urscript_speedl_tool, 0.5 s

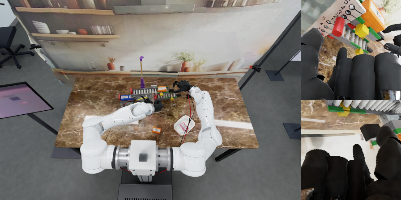R 201 1062 759, -88 46 -4, 5 0 -100, 36, tips 2 -117 210, 12 -168 195, -24 -127 100, -12 -128 91, 9 -120 81. L 43 1085 655, -19 54 82, 98 20 9, 39, tips -31 119 205, -18 164 198, -28 125 101, -16 123 93, 2 118 87. Camera 1264, 0 85 53, 100 0 0

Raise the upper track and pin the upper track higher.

speedl(in_tool([0.000, 0.000, 0.000, 0.00, 0.00, 0.00]), a=5) # right
rq_move(160) # right
set_thumb([0.000, 0.000, 0.000]) # right
set_index([0.000, 0.000, 0.000]) # right
set_middle([0.000, 0.000, 0.000]) # right
set_ring([0.000, 0.000, 0.000]) # right
set_little([0.000, 0.000, 0.000]) # right
speedl(in_tool([0.012, 0.019, 0.013, -0.01, 0.11, 0.14]), a=5) # left
rq_move(158) # left
set_thumb([0.000, 0.000, 0.000]) # left
set_index([0.000, 0.000, 0.000]) # left
set_middle([0.000, 0.000, 0.000]) # left
set_ring([0.000, 0.000, 0.000]) # left
set_little([0.000, 0.000, 0.000]) # left
